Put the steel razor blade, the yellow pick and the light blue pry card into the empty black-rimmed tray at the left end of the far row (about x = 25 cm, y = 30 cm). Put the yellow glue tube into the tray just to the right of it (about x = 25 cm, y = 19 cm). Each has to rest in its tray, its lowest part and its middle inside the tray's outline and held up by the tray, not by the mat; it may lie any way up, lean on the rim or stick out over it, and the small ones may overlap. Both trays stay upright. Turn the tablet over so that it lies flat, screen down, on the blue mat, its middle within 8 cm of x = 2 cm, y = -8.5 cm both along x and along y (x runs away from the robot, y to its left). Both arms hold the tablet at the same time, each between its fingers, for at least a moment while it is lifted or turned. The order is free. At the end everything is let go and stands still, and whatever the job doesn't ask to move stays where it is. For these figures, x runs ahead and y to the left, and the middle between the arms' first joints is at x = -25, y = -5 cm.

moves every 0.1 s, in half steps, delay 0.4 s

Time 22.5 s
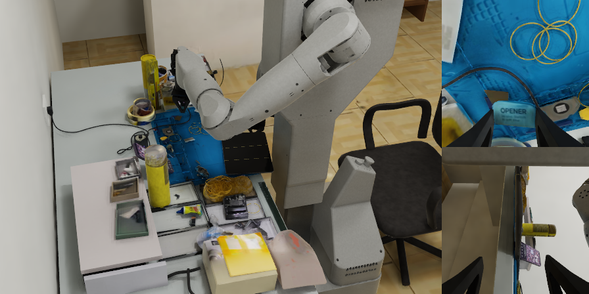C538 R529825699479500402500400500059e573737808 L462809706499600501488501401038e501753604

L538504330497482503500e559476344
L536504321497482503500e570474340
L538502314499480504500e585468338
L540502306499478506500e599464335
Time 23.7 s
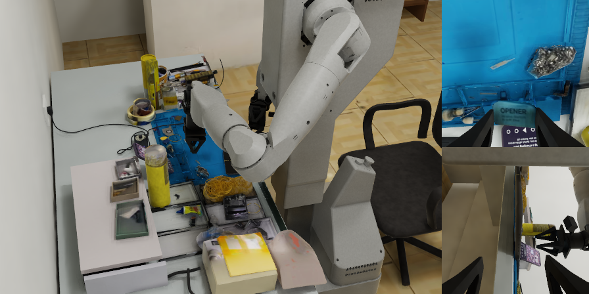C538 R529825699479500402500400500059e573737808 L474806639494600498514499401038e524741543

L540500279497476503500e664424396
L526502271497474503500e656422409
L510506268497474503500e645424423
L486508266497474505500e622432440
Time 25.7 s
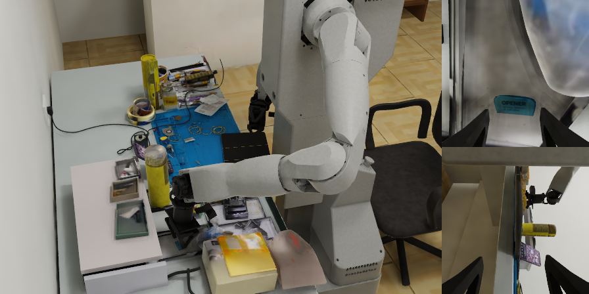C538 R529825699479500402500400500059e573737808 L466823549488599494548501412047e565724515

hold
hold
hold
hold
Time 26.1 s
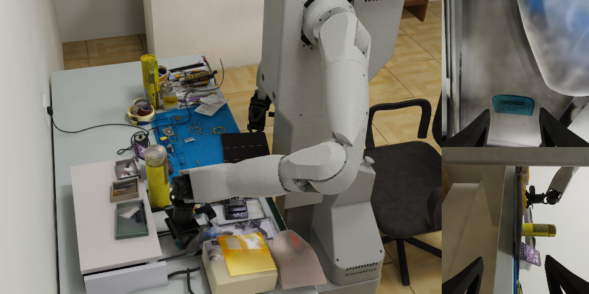C538 R529825699479500402500400500059e573737808 L466823549488599494548501412046e565724514

L504470501
L507442504
L519418531
L522406551
L533434591502502500500
L541468609
L546488623503504497500
L551494626505504495500
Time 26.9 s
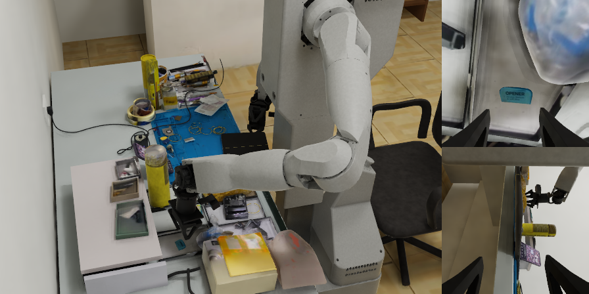C538 R529825699479500402500400500059e573737808 L469813552489599493548499413046e567721513

L541494627505504495500e473550524
L532492628503504497500e463558532
L520500637505504495500
L511502639505506495500
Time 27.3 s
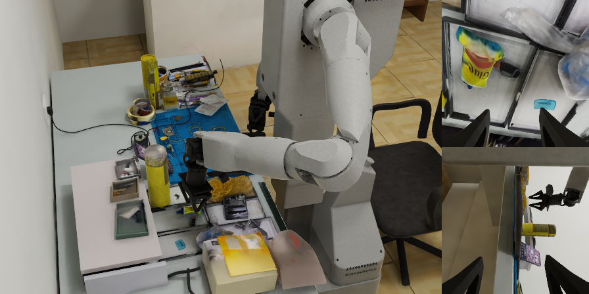C538 R529825699479500402500400500059e573737808 L477805573489599494548500412046e566722514

L489500635505504497500
L481502633503504497500
L477504636503504497500e410560581
L474504640503504497500e406556590
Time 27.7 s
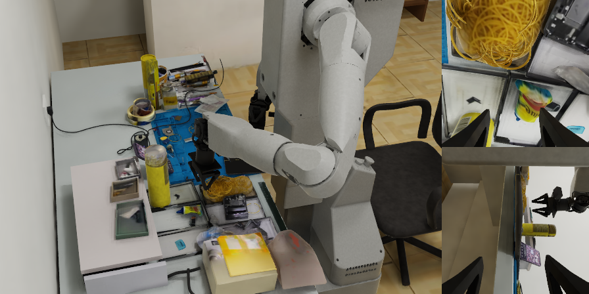C538 R529825699479500402500400500059e573737808 L483805597492600496546500411046e558732520

L472504648503504497500e400548597
L470504653503504497500e395540606
L469502659503504495495e394534614
L468502663503504495495e394526622
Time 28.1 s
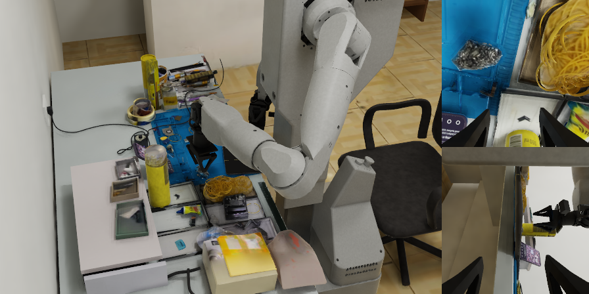C538 R529825699479500402500400500059e573737808 L480806620494600497545500411046e543743532

L466502669503506495500e394520630
L467502675503506497500e396514639
L468510671503504497500e405510641
L471520668503504497500e415508642
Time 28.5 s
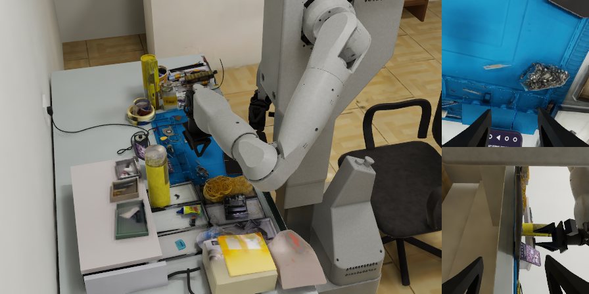C538 R529825699479500402500400500059e573737808 L476808642497600499543500410042e528749547

L477538632e440508617
L484552597e463512590
L492544556e483510553
L497530520
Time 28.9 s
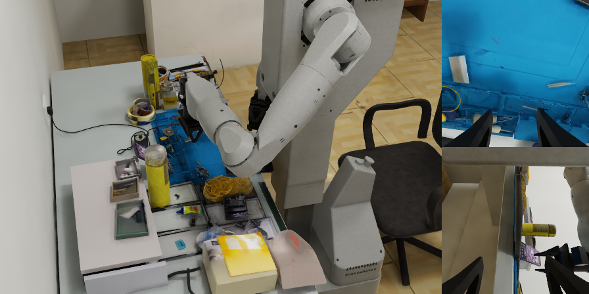C538 R529825699479500402500400500059e573737808 L471810664499600500542500409041e515752565

L497514497
L497506495
L499500498
hold
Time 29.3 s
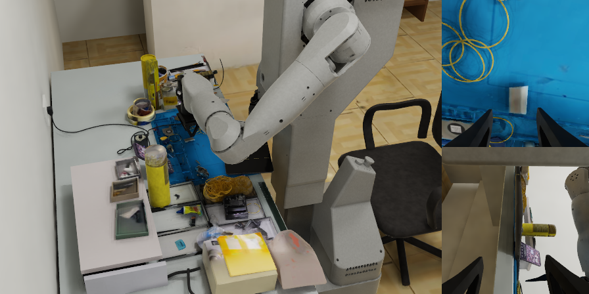C538 R529825699479500402500400500059e573737808 L469818681500600501540501408041e509754579

hold
L500504500
L502510500
L502512500
L504516501
L504516501
L504514501
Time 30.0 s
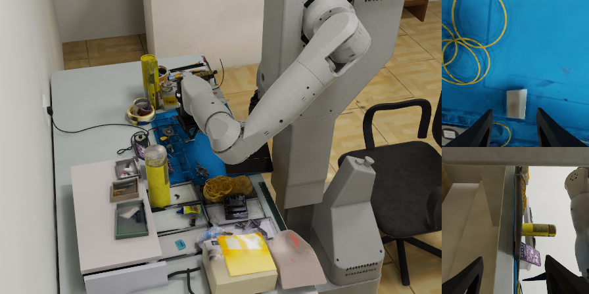C538 R529825699479500402500400500059e573737808 L468820680500600501541501409041e509755580

L503510503
L501510502
L500510502
L502510500
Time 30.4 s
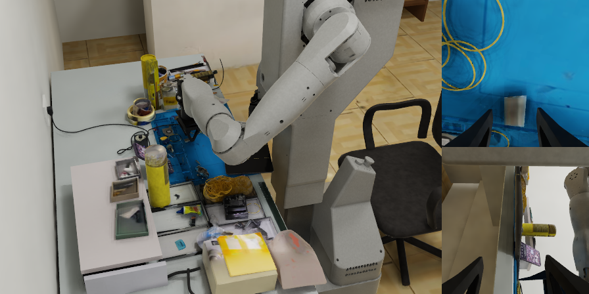C538 R529825699479500402500400500059e573737808 L469822680500600501541501409041e510755580

L502508500
L502508500
L500500500
hold
